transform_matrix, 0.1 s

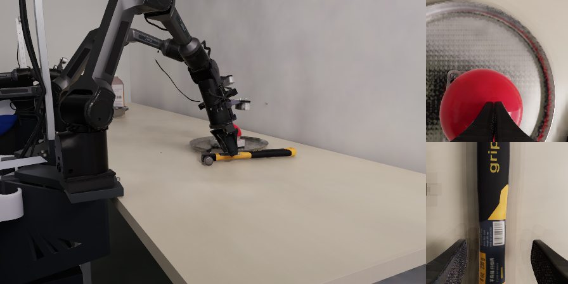R 394 -162 33, 29 -10 -95, -22 -97 4, 57. L 488 19 95, 44 -19 -88, 27 -90 33, 0. Camera -111 -1047 240, 45 88 -18, 89 -46 0
right matrix: 0.932 -0.221 0.287 0.394 -0.200 -0.975 -0.101 -0.162 0.302 0.037 -0.952 0.033; gripper: 0.057
left matrix: 0.859 0.267 0.437 0.488 0.381 -0.904 -0.195 0.019 0.343 0.334 -0.878 0.095; gripper: 0.000

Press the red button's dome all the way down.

right matrix: 0.926 -0.216 0.309 0.403 -0.198 -0.976 -0.089 -0.160 0.320 0.021 -0.947 0.026; gripper: 0.056
left matrix: 0.873 0.280 0.400 0.481 0.372 -0.912 -0.173 0.021 0.317 0.300 -0.900 0.069
